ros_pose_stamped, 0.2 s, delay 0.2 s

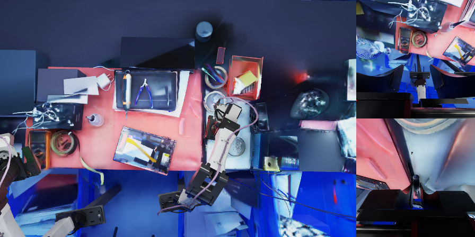R 257 -390 18, 10 21 -97, -35 -91 -23, 18. L 278 271 292, 45 0 -89, 1 -100 1, 79. Camera 269 -254 1273, 7 -1 -100, -18 -98 0
right_pose: {position: {x: 0.2569, y: -0.3895, z: 0.0182}, orientation: {x: -0.976, y: 0.183, z: -0.032, w: 0.113}}
right_gripper: {position: 0.0177}
left_pose: {position: {x: 0.2780, y: 0.2711, z: 0.2924}, orientation: {x: 0.973, y: 0.006, z: 0.232, w: 0.003}}
left_gripper: {position: 0.0790}

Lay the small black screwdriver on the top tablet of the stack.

right_pose: {position: {x: 0.2775, y: -0.3776, z: 0.0949}, orientation: {x: -0.983, y: 0.178, z: -0.024, w: 0.027}}
right_gripper: {position: 0.0000}
left_pose: {position: {x: 0.2978, y: 0.2107, z: 0.2378}, orientation: {x: 0.937, y: -0.010, z: 0.348, w: 0.013}}
left_gripper: {position: 0.0780}
